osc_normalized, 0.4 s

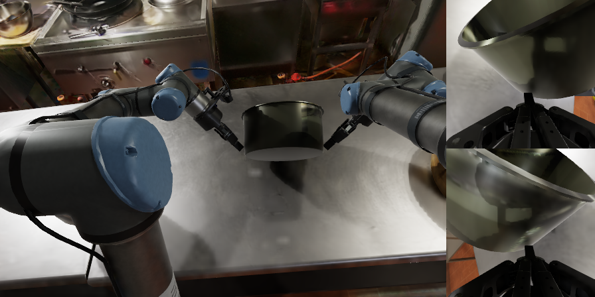R 547 -220 122, -26 61 -75, 75 -36 -55, 0. L 543 54 125, -22 -62 -76, -75 -39 54, 0. Camera -18 -7 827, 61 12 -78, 7 -99 -10

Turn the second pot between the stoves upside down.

[0.009, -0.011, -0.005, 0.000, 0.001, 0.000, 0.99, -0.005, 0.019, -0.003, 0.000, 0.000, 0.000, 1.00]
